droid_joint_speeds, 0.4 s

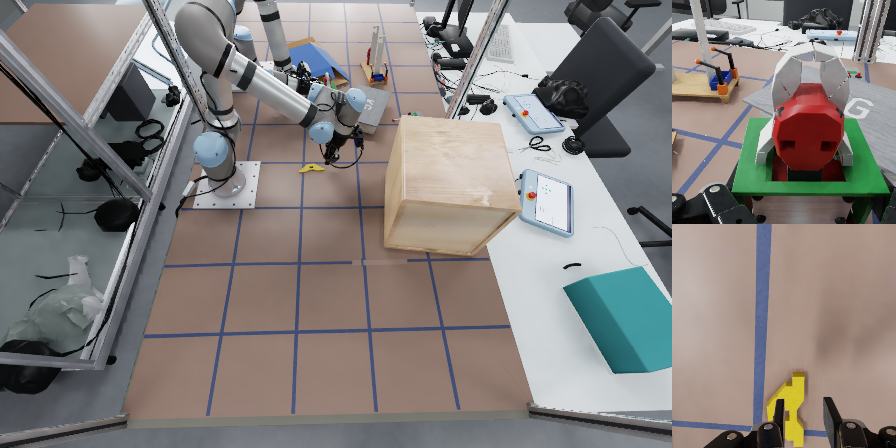R joints 86 -77 114 -108 -94 -10, 420 -291 68, -34 -4 -94, 12 -99 -1, 32. L joints -132 -125 -133 42 141 -32, 437 82 123, 90 24 -37, 27 -96 2, 80. Camera 421 -1124 993, 3 49 -87, 100 -3 2

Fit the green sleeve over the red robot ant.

[0.00, 0.00, 0.00, 0.00, 0.00, 0.00, 0.64, 0.00, -0.02, 0.00, 0.00, -0.01, -0.01, 0.56]
